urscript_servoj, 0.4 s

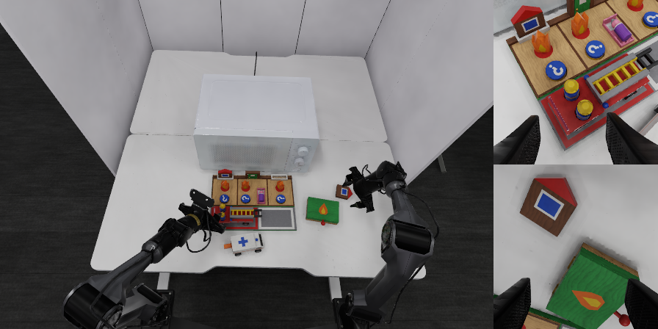R joints -14 106 -78 16 61 51, 381 -348 112, 13 21 -97, -94 -28 -19, 73. L joints -31 73 -34 -2 15 2, 278 151 159, 57 -32 -75, -48 -88 1, 50. Camera -93 47 1073, 52 -1 -85, 2 -100 2
servoj([-0.2494, 1.8483, -1.3579, 0.2753, 1.0587, 0.8959]) # right
rq_move(70) # right
servoj([-0.5367, 1.2755, -0.5875, -0.0365, 0.2587, 0.0330]) # left
rq_move(127) # left

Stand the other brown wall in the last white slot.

servoj([-0.3677, 2.1541, -1.6945, 0.4108, 1.2038, 1.2243]) # right
rq_move(67) # right
servoj([-0.3062, 1.0098, -0.6146, -0.0145, 0.7165, 0.0244]) # left
rq_move(128) # left
